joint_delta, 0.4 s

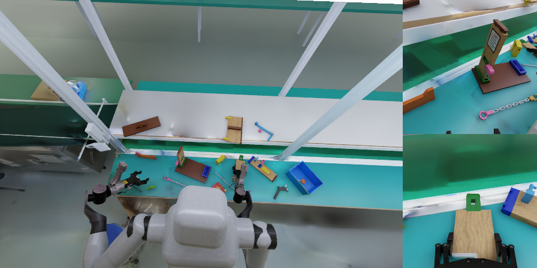R joints -26 8 -5 -107 16 19 -21, 410 -267 14, 85 -17 -50, -19 -98 0, 64. L joints 53 39 -51 -117 -31 31 -63, 268 364 164, 56 -55 -62, -58 -80 18, 69. Camera 12 8 1196, 49 1 -87, 6 -100 2

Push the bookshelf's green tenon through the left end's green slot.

R495500503477502519497459 L500500500500500500500501
